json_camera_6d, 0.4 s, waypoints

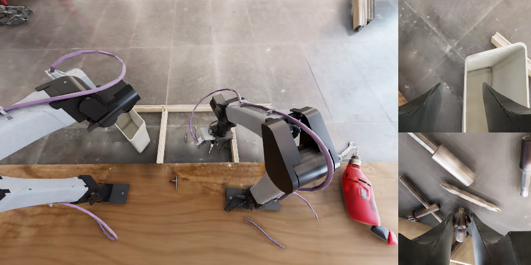R 114 31 660, -13 50 86, -36 -83 43, 20. L -349 -75 486, -66 -32 68, 68 -63 37, 45. Camera 618, -2 -39 -92
{"right": {"position": [0.114, 0.031, 0.660], "rotation": [-0.923, 0.254, -0.288, -0.362, -0.828, 0.428], "gripper": 0.020}, "left": {"position": [-0.349, -0.075, 0.486], "rotation": [-0.314, -0.709, -0.631, 0.683, -0.631, 0.369], "gripper": 0.045}}

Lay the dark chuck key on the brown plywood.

{"right": {"position": [0.102, -0.005, 0.590], "rotation": [-0.956, 0.136, -0.258, -0.231, -0.893, 0.386], "gripper": 0.000}, "left": {"position": [-0.349, -0.075, 0.487], "rotation": [-0.314, -0.710, -0.631, 0.683, -0.630, 0.370], "gripper": 0.046}}
